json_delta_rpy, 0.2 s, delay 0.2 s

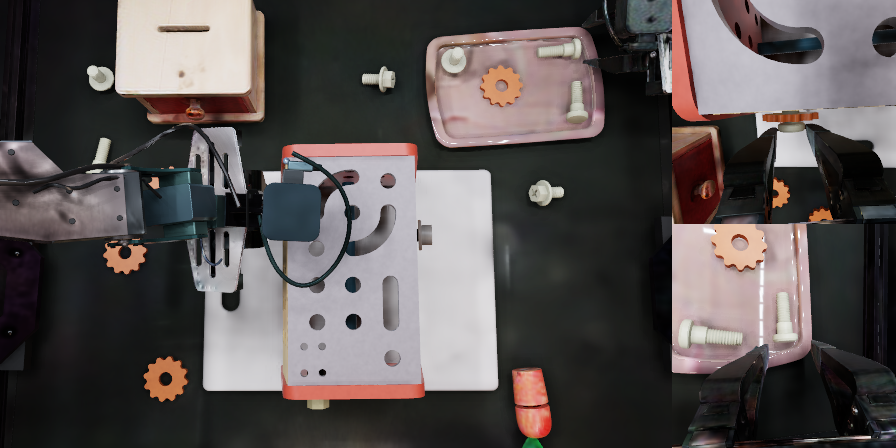R 308 -308 35, 18 52 -84, 97 7 25, 39. L 89 90 100, 13 -36 -92, -99 0 -14, 23. Camera 1 4 698, 12 1 -99, 0 -100 -1

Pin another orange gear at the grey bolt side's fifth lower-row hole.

{"right": {"position": {"x": 0.2, "y": 1.7, "z": -3.4}, "grip": 0.61}, "left": {"position": {"x": 0.4, "y": -0.8, "z": -0.4}, "grip": 0.00}}
